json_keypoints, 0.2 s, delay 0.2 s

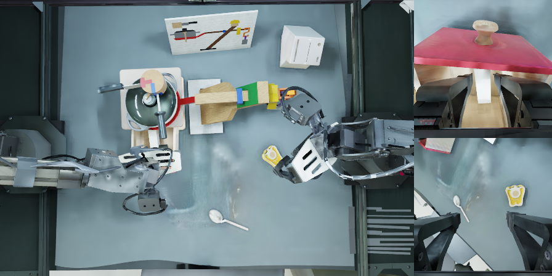R -24 -177 189, -17 42 -89, 50 -74 -45, 60. L 7 128 52, 22 2 -97, -7 100 1, 29. Camera 0 2 848, 5 -1 -100, -1 -100 1
{"right": {"points": [-3.3, -227.6, 295.6, -44.2, -147.5, 206.5, -3.6, -206.9, 170.8]}, "left": {"points": [-19.9, 125.8, 169.2, 5.1, 152.5, 52.4, 8.5, 104.1, 52.1]}}

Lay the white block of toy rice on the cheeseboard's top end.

{"right": {"points": [-3.2, -227.7, 295.6, -44.4, -147.2, 206.8, -3.4, -207.2, 170.5]}, "left": {"points": [-20.1, 126.0, 164.9, 5.7, 153.5, 48.5, 9.1, 105.3, 47.9]}}
